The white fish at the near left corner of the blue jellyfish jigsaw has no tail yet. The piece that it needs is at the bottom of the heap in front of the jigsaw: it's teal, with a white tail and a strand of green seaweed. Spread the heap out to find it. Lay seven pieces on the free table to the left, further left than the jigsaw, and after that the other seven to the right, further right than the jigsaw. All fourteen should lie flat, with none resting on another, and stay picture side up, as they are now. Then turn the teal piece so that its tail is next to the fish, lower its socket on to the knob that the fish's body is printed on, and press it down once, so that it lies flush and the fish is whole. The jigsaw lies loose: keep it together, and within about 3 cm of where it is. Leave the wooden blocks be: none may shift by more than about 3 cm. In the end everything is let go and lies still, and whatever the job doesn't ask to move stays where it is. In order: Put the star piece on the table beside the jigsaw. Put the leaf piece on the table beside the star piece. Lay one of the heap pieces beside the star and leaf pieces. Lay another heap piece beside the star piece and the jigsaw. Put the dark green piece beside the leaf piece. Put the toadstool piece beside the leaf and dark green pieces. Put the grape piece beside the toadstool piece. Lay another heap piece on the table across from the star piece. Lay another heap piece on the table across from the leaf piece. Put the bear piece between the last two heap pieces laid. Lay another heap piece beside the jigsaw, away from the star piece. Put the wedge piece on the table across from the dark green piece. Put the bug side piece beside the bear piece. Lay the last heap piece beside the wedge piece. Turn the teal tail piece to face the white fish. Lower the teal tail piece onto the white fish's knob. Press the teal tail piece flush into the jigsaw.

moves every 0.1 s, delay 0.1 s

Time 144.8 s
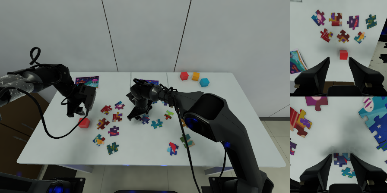C553 R498651327500600499574501567054 L433624325498600500501500400056

R500508500
R500508500
R500507500
R500507500
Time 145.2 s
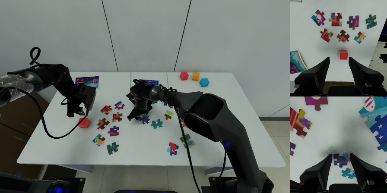C553 R498652327500600499574501567054 L433624325498600500501500400056

R500504500
hold
hold
hold
R500501500500500500485
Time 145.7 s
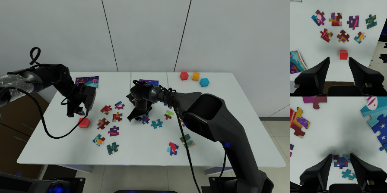C553 R498652327500600499574501568054 L433624325498600500501500400056

R500501500500500500485
R501501500500500500492
hold
hold
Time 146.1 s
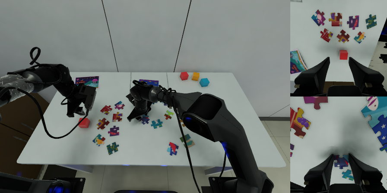C553 R498652327500600499574501568043 L433624325498600500501500400056

hold
R501501500500500500506
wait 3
R500498500
R500495500
R501492499
R502489499
R516486494
R528482489
R532480489
R533482492
R535485492502500502500
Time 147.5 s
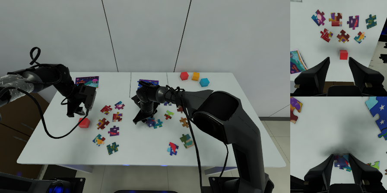C553 R508650322502600497574501567043 L433624325498600500501500400056

R534488492
R535490491
R536491491502499502500
R535492491502499502500
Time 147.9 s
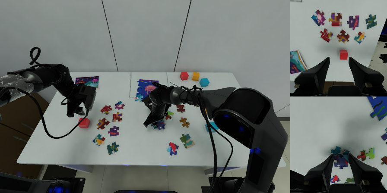C553 R521649317502600497574501567043 L433624325498600500501500400056

R530496493502499502500
R523499495502499502500
R517500498502499502500
R513500499502499502500
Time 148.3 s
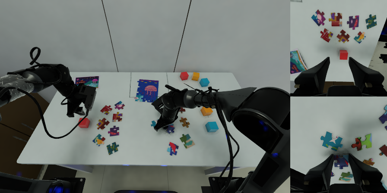C553 R530650313501600497574501567043 L433624325498600500501500400056

R510498500502500502500
R508497501502500502500
R506496502
R503495503
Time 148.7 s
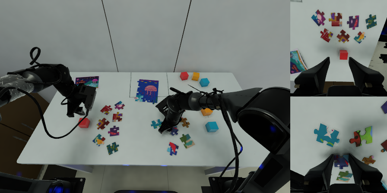C553 R535652311501600497574501567043 L433624325498600500501500400056

R501497504
R500499504
R499501504
R499501503
